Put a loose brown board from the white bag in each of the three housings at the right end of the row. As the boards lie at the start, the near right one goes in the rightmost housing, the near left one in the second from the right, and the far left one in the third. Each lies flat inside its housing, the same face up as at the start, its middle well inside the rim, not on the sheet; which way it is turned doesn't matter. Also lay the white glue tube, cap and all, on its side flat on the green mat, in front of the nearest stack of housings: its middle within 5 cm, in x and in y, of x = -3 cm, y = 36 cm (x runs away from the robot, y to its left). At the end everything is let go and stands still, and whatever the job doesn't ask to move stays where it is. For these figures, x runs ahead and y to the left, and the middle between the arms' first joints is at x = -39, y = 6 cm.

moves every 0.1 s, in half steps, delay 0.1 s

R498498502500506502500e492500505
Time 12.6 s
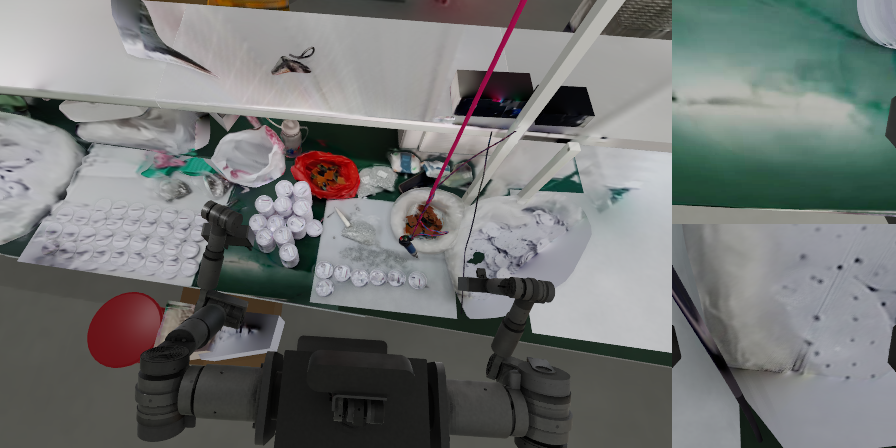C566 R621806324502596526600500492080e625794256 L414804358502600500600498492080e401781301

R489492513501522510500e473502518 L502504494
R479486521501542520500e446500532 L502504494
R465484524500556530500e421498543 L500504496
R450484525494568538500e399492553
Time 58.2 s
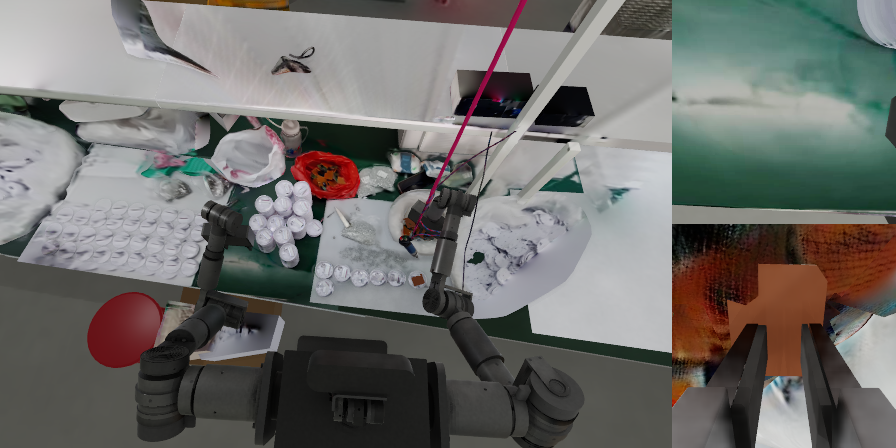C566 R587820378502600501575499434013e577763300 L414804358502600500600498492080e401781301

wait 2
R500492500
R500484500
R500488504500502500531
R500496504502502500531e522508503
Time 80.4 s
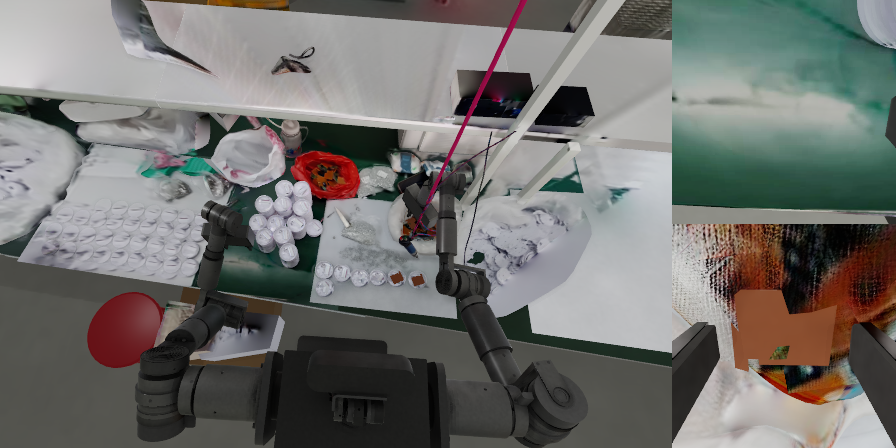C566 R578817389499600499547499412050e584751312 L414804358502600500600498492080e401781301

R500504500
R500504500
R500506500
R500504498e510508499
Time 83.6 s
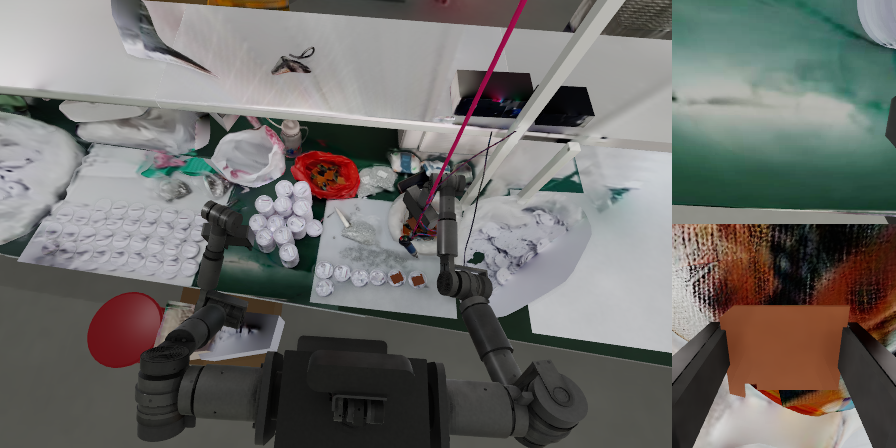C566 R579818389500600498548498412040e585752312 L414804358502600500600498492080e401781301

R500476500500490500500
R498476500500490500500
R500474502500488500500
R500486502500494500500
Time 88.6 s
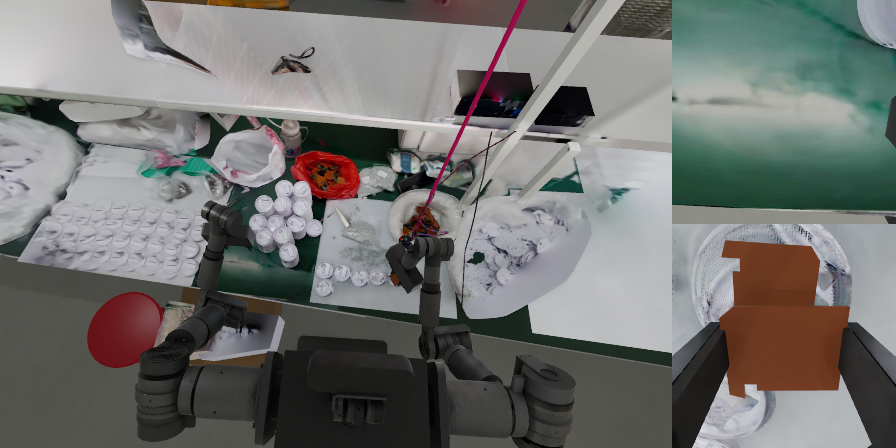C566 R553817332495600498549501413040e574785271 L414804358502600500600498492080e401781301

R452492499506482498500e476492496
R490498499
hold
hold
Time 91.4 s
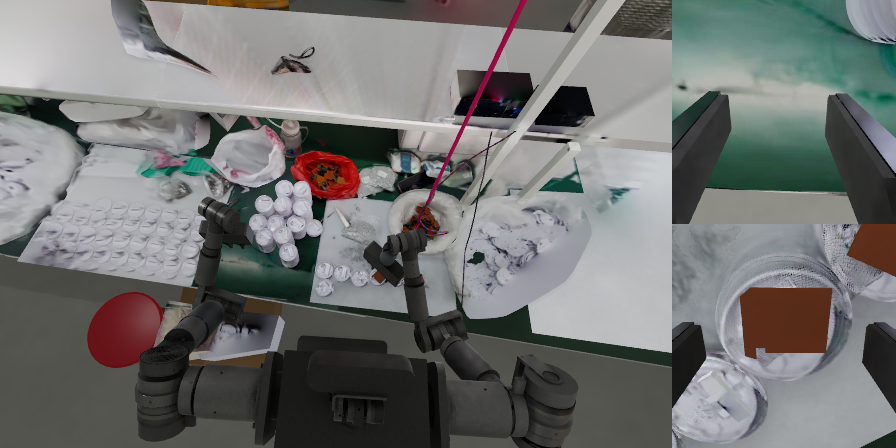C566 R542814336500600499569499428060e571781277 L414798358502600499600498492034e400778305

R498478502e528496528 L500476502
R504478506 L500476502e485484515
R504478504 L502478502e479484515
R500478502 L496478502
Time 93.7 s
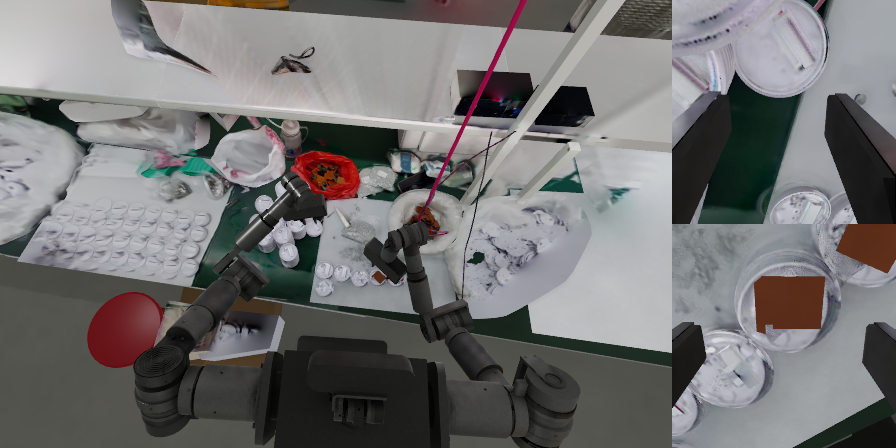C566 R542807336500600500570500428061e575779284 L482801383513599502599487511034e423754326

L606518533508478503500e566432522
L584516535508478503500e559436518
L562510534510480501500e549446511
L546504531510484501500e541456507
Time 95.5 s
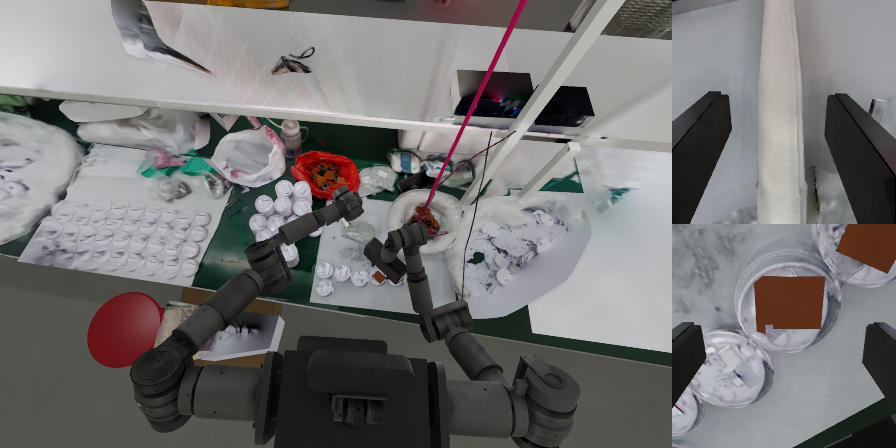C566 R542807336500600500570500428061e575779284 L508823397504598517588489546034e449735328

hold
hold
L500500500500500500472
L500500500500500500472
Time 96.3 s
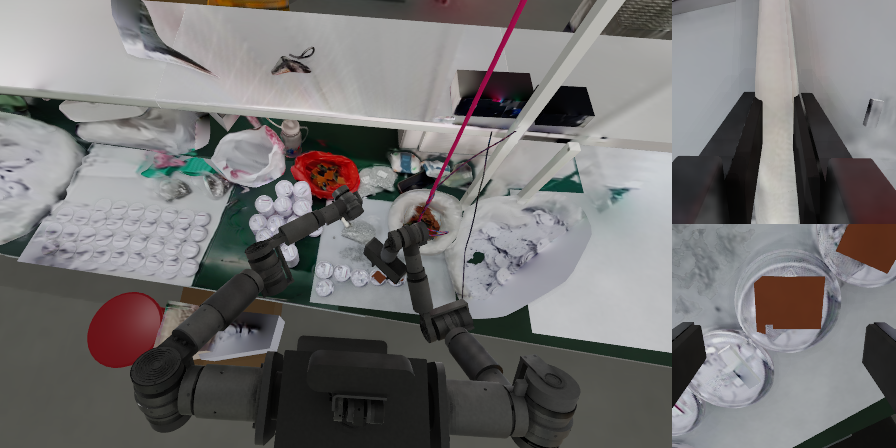C566 R542807336500600500570500428061e575779284 L508822397504598517588488546010e449735328

L500492500
L500484500
L500478502
L500474502e498512496
L500474502e500514494
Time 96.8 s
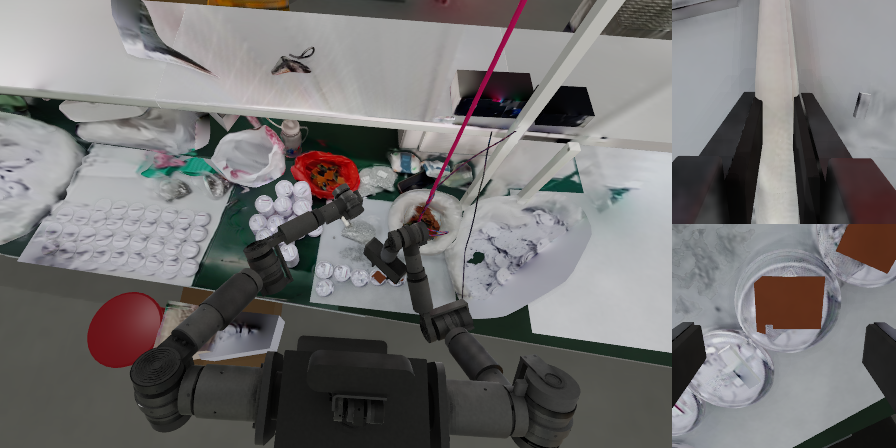C566 R542807336500600500570500428061e575779284 L508819397503598518588489546010e448735329

L508478493
L504486498
L500496502
hold
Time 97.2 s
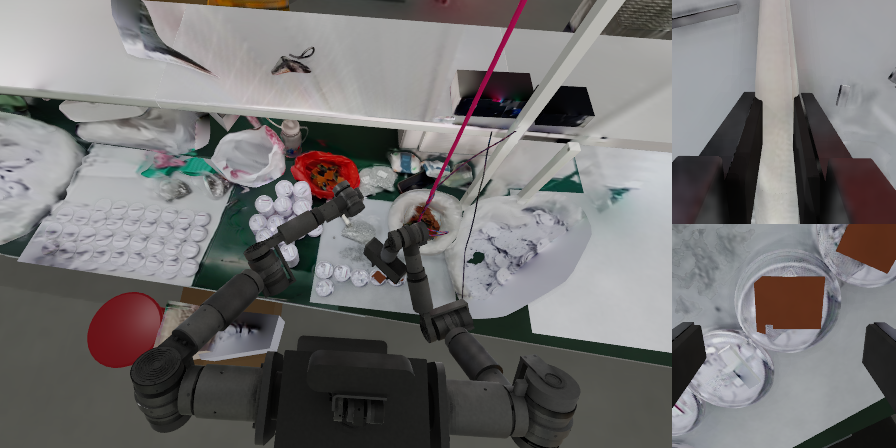C566 R542807336500600500569500428061e575779284 L509815397504598518588488546010e448736328

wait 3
L502500494e498506498
L507504478498498500490e498518494
L511508457496496500490e499530488
L514510439494492500490e499544480
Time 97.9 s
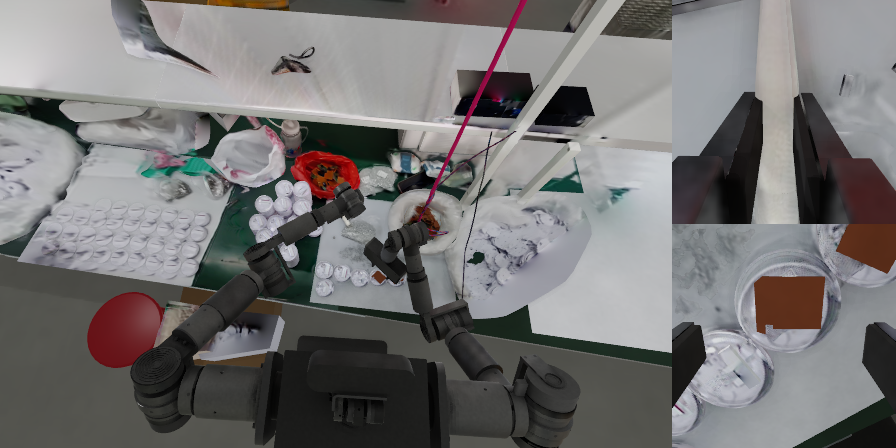C566 R542807336500600500569500428061e575779284 L509815394503599517587489547010e448739327

L511510425492490503490e500556472
L509506415492486501490e502566464
L502498410494480498490e497574456
L490494408494476498490e497578450
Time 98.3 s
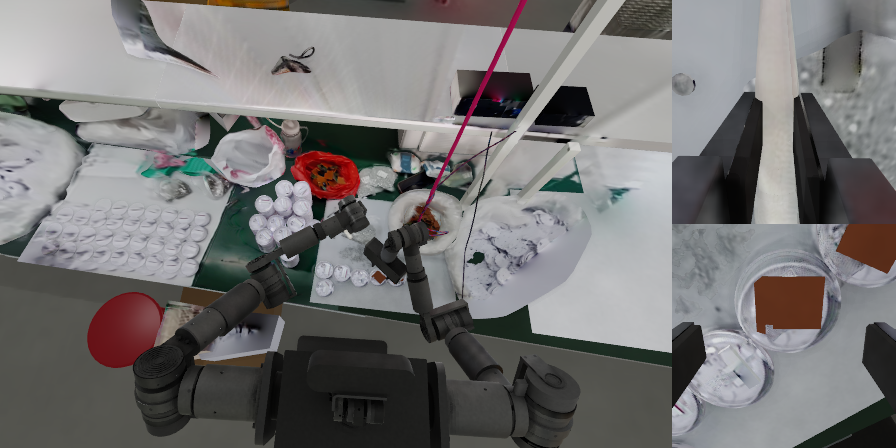C566 R542807336500600500569500428061e575779284 L510815379500599513582493557009e447751321

L474490411494470498490e498576444
L460488412494466498490e498574440
L448486415494462498490e498572434
L439486418494458498490e498566434
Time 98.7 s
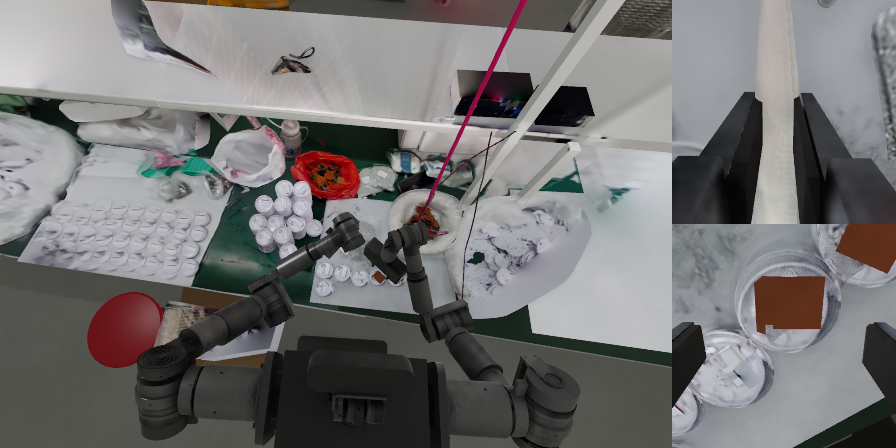C566 R542807336500600500569500428061e575779284 L501811359497600509563495578009e446768308

L433486420494456498490e496560434
L431490424492458499490e496552436
L433496432492462499490e496542442
L442498442494466500490e497534452
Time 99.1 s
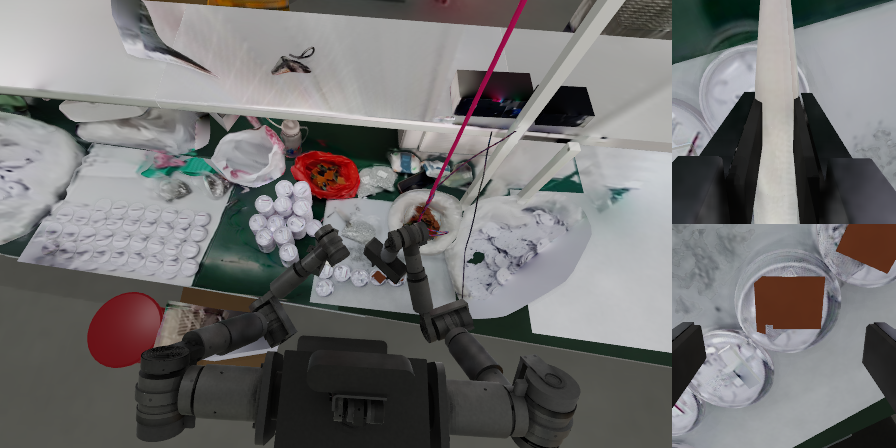C566 R542807336500600500569500428061e575779284 L488808345495600504538498593010e445777298

L459500455494476500490e498524464
L476500473496486498490e499514478
L491500489e499506490
hold
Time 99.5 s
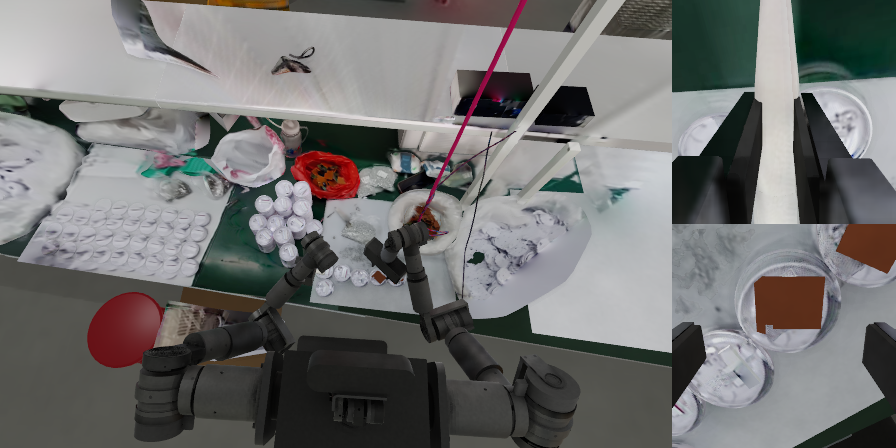C566 R542807336500600500569500428061e575779284 L480808338495600500523501597010e445782291

hold
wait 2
L458514499502484504490e477516487
L361540487511448511490e429550452
L287552468515424519490e391570423
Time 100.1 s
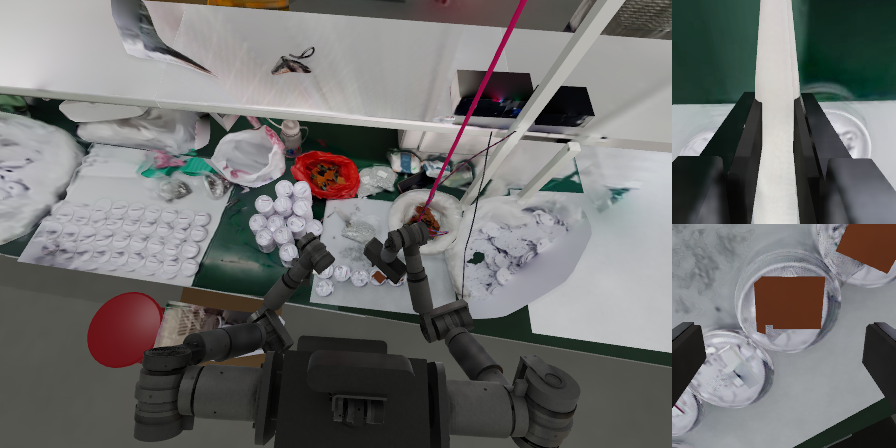C566 R542807336500600500569500428061e575779284 L472810337493600502511498599009e442785288

L323540459511440515490e407552432
L418522475505476508490e456524465
L481506491
hold
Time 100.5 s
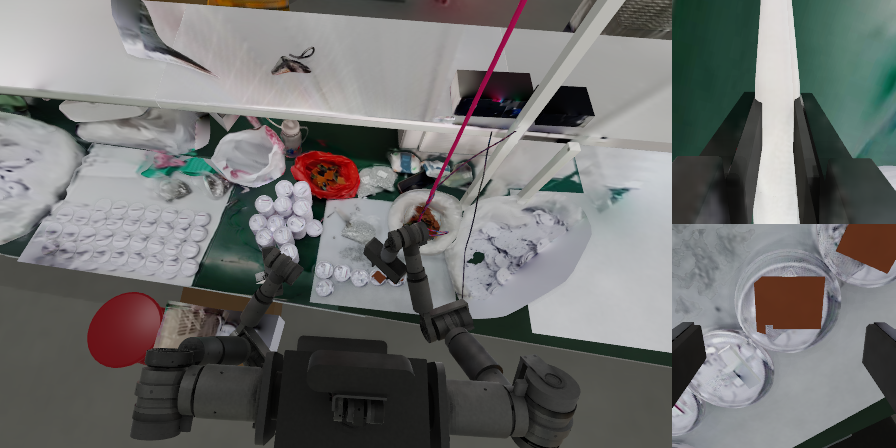C566 R542807336500600500569500428061e575779284 L444816332484599505477491597009e427794278

hold
hold
L496514502502506500490e483506491
L490538503506520498490e452516473
L488542499506522498490e446518467
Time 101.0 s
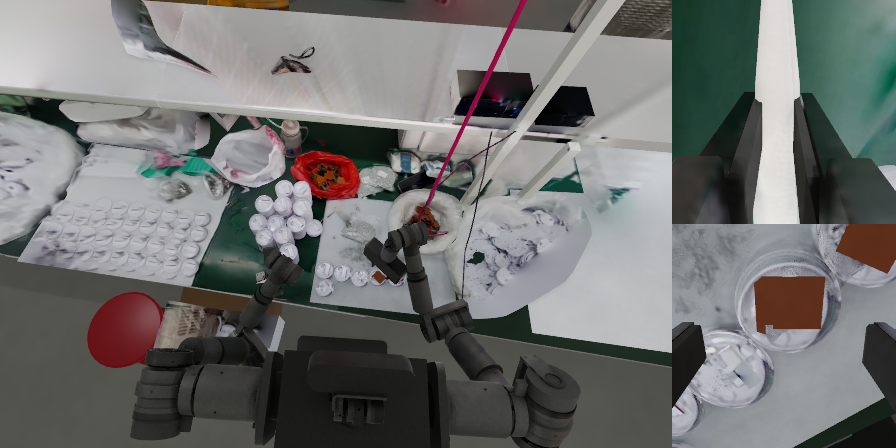C566 R542807336500600500569500428061e575779284 L444818332485599507481490598009e425794277

L488524495502512500490e471510482
L494508496
hold
hold
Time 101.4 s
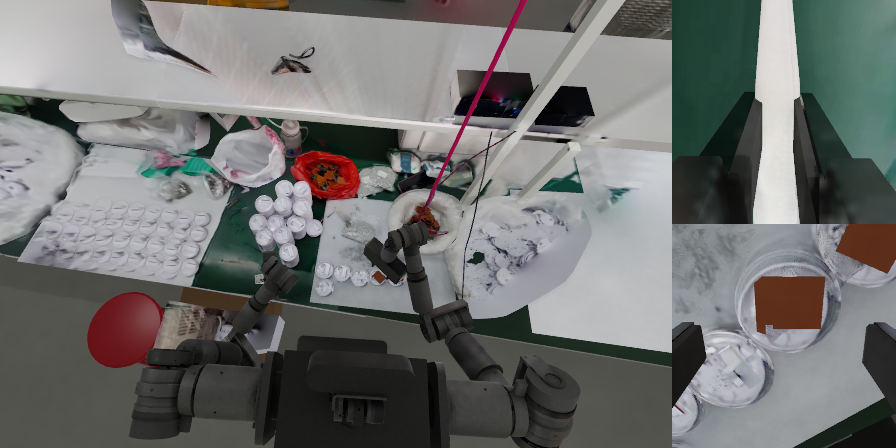C566 R542807336500600500569500428061e575779284 L442822332486599510489488599009e419796273

hold
L500500500500500500522
L500500500500500500522
L500500500500500500511
hold
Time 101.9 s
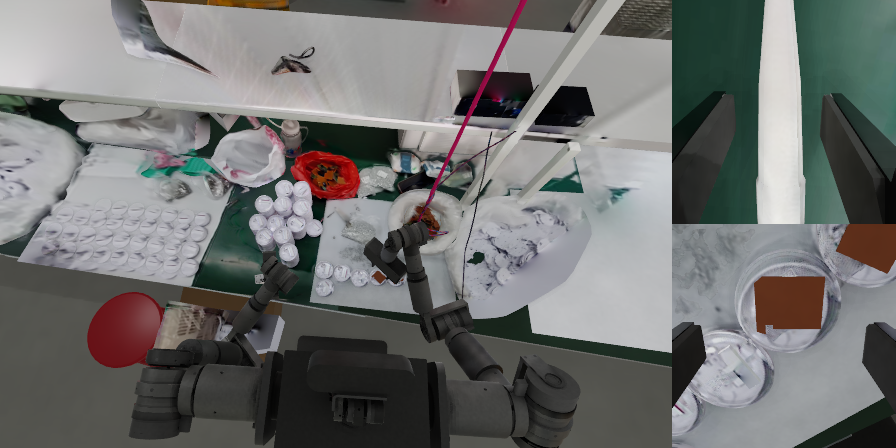C566 R542807336500600500569500428061e575779284 L442822332486599510489488599031e419796273

hold
hold
L500492500
L500484500
L500478502500500500528
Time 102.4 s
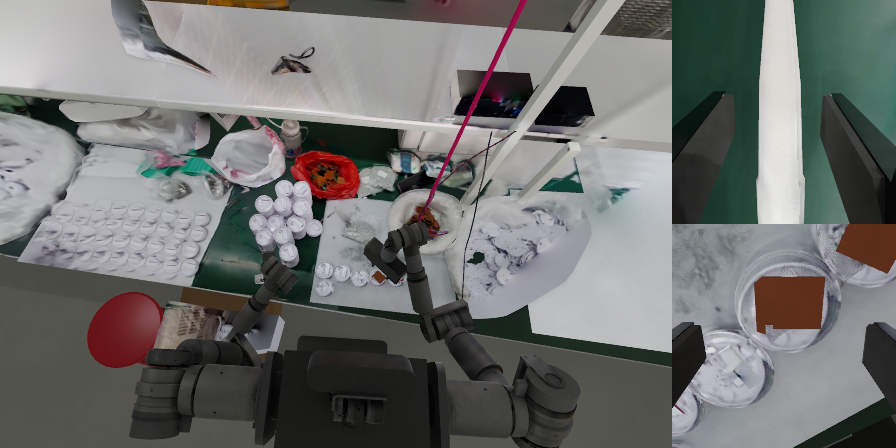C566 R542807336500600500569500428061e575779284 L442822332486599510489488599031e420796273

L502478502500500500528
L502478502500500500510
L502476502
L502476502e497494520
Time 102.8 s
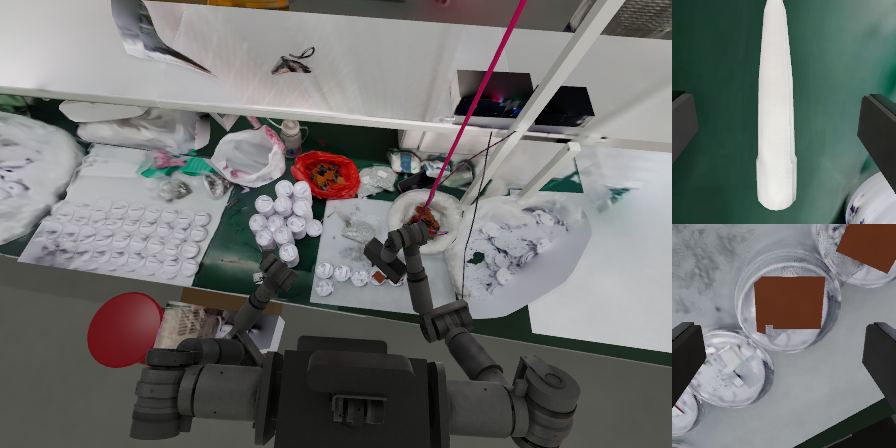C566 R542807336500600500569500428061e575779284 L442817332486598510489489599059e421795276

L502478502e495494520
L498478504
L500478502
L502478502
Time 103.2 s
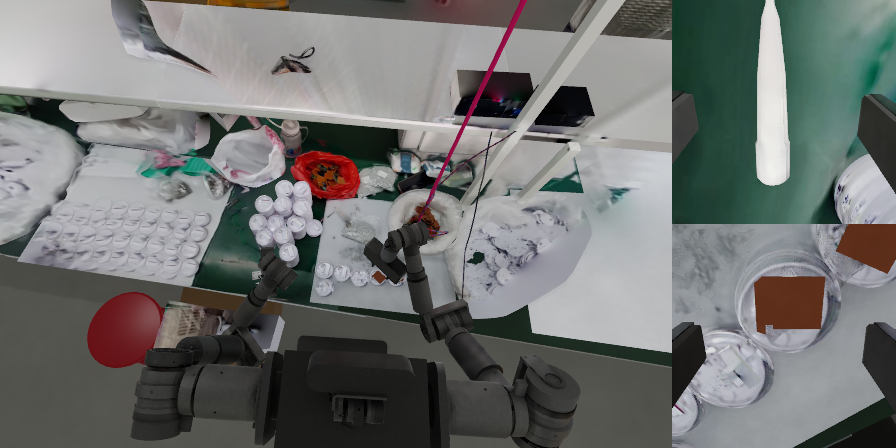C566 R542807336500600500569500428061e575779284 L442812332486598510489489599059e422794280

L502476502
L502486502
L502496502
hold
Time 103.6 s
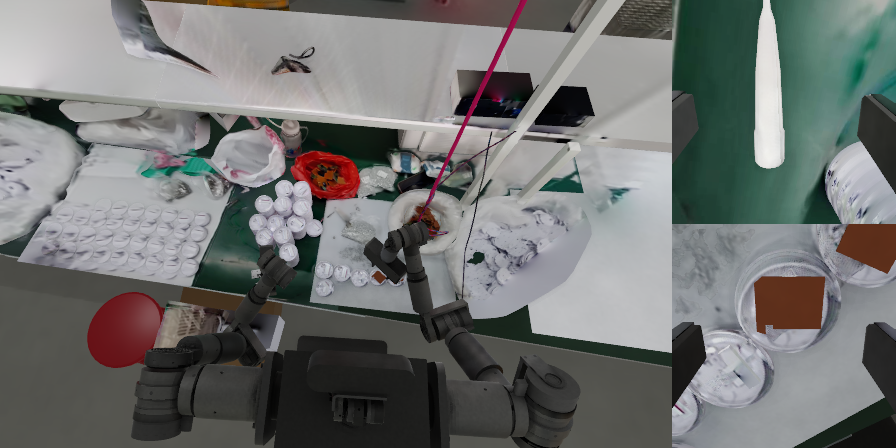C566 R542807336500600500569500428061e575779284 L442809332486598510489488599059e423793282

hold
hold
hold
hold
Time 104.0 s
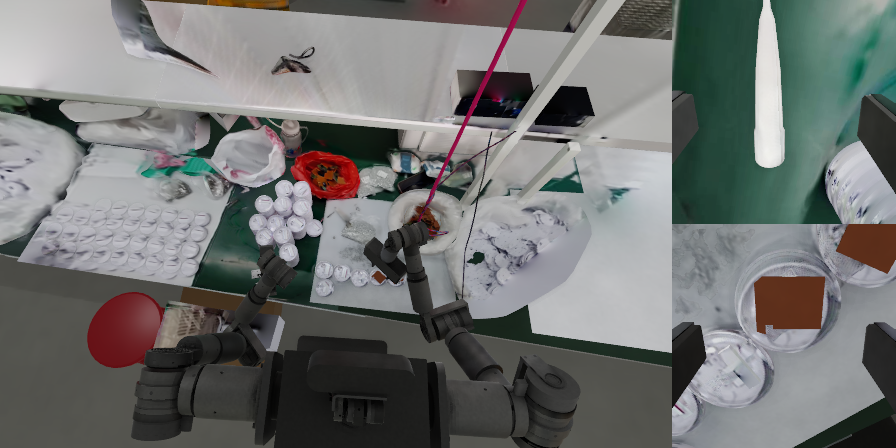C566 R542807336500600500569500428061e575779284 L442809332486598510489488599059e423793282

hold
hold
hold
hold
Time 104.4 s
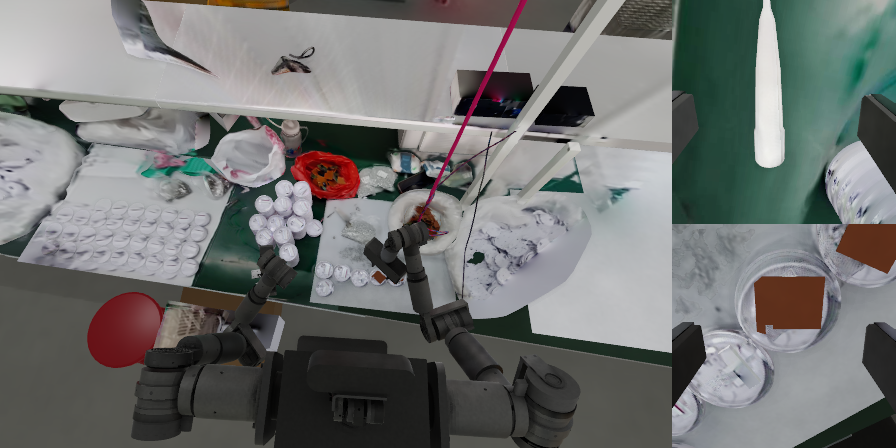C566 R542807336500600500569500428061e575779284 L442809332486598510489488599059e423793282

hold
hold
hold
hold
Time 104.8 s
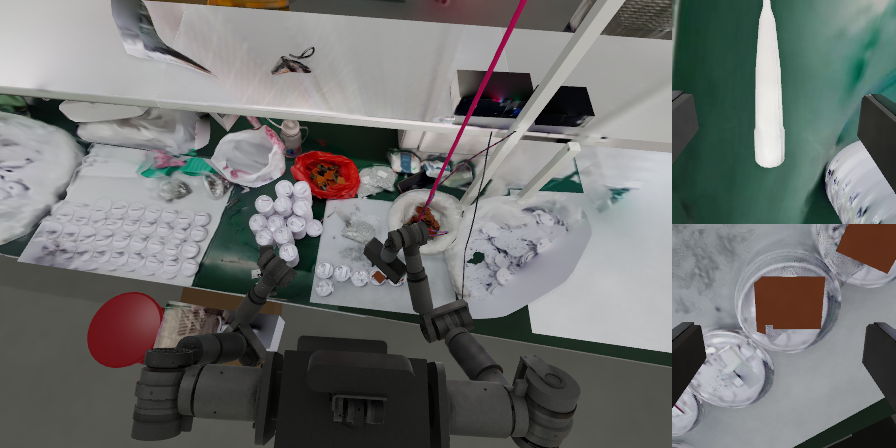C566 R542807336500600500569500428061e575779284 L442809332486598510489488599059e423793282

done
